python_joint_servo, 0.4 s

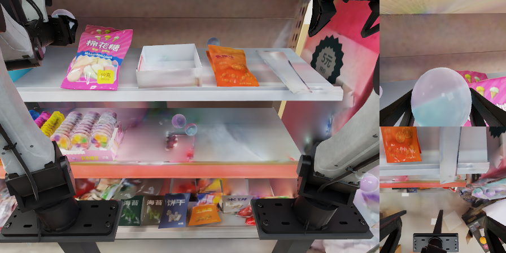R joints -22 63 92 -92 -10 -18, 190 -284 494, 48 1 -88, -1 -100 -2, 98. L joints 25 84 42 44 32 -1, 426 340 452, 99 -12 3, -12 -99 0, 61. Camera -249 2 598, 80 -2 -60, -1 -100 1
right.servo_j([-0.376, 1.100, 1.606, -1.614, -0.183, -0.319])
right.gripper.move(0.098)
left.servo_j([0.437, 1.460, 0.725, 0.764, 0.559, -0.011])
left.gripper.move(0.061)

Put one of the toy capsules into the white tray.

left.servo_j([0.226, 1.315, 0.592, 0.763, 0.361, -0.028])
left.gripper.move(0.055)
